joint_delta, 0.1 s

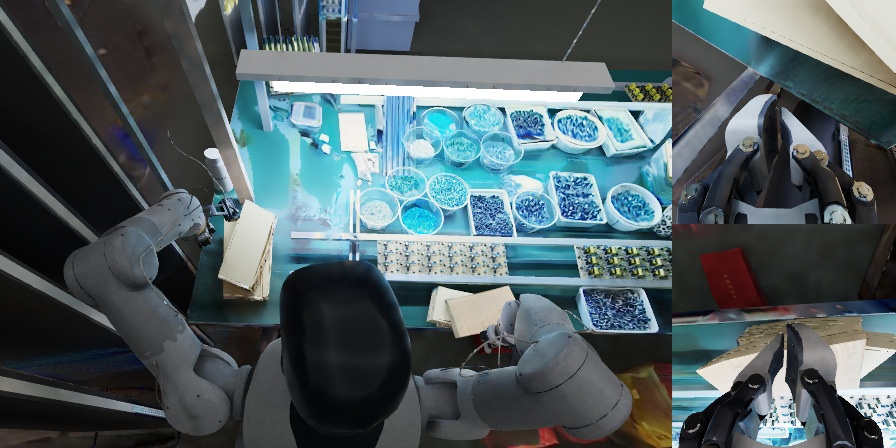R joints -89 78 45 -139 -131 11 -30, 176 -420 123, 2 -1 -100, 6 100 -1, 0. L joints -52 -61 92 -98 -4 -27 -16, 455 390 138, 25 2 -97, -84 -50 -22, 0. Camera -88 0 1198, 50 1 -87, 4 -100 2

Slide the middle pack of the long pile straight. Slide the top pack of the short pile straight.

R459460498496484469541500 L542503492501509528513500
